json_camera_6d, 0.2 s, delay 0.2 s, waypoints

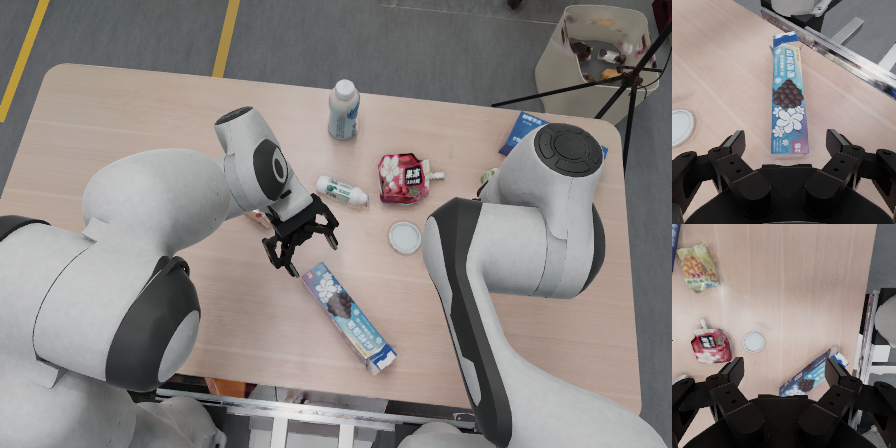R 223 33 848, -3 33 94, -10 94 -33, 85. L -42 69 1048, 38 75 55, -79 57 -23, 85. Camera 1119, 2 -34 -94
{"right": {"position": [0.223, 0.033, 0.848], "rotation": [0.994, 0.106, -0.002, -0.100, 0.938, -0.332], "gripper": 0.085}, "left": {"position": [-0.042, 0.069, 1.048], "rotation": [0.478, 0.350, -0.806, -0.793, 0.566, -0.225], "gripper": 0.085}}

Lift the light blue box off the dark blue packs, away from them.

{"right": {"position": [0.222, 0.033, 0.848], "rotation": [0.994, 0.106, -0.002, -0.100, 0.938, -0.332], "gripper": 0.085}, "left": {"position": [-0.033, 0.108, 1.088], "rotation": [0.478, 0.354, -0.804, -0.793, 0.568, -0.222], "gripper": 0.085}}
